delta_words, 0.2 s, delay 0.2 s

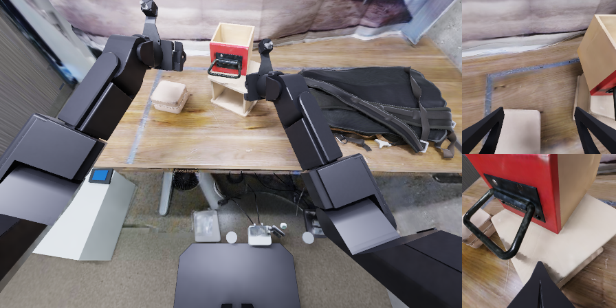R 48 385 463, -46 53 71, 89 21 41, 0. L -175 325 514, 21 55 81, 97 -2 -24, 80. Base. Camera 509, 0 87 50, 100 0 0

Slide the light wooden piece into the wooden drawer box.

R right 2 down 12 near 2 tipnear 1 tipright 1 L left 20 down 27 near 31 tipaway 7 cw 1 tipright 1 open 7 B500500500
